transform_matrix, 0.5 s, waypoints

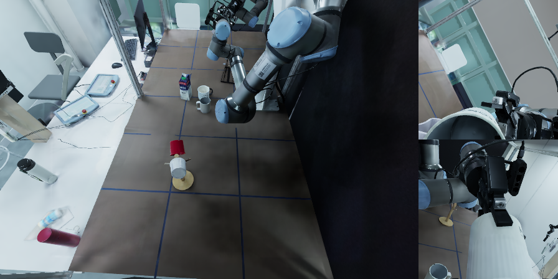R 340 -215 488, 49 83 -26, 80 -31 52, 88. L 345 -151 532, 1 -99 -17, -43 -16 89, 6. Camera 377 1132 1020, 2 -57 -82, -100 -4 1
right matrix: -0.347 0.797 0.494 0.340 0.460 -0.313 0.831 -0.215 0.817 0.516 -0.258 0.488; gripper: 0.088
left matrix: 0.901 -0.433 0.010 0.345 -0.066 -0.159 -0.985 -0.151 0.428 0.887 -0.172 0.532; gripper: 0.006

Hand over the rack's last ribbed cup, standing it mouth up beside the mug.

right matrix: -0.348 0.797 0.494 0.333 0.460 -0.314 0.831 -0.231 0.817 0.516 -0.257 0.512
left matrix: 0.902 -0.433 0.010 0.357 -0.065 -0.159 -0.985 -0.127 0.428 0.887 -0.172 0.549; gripper: 0.000
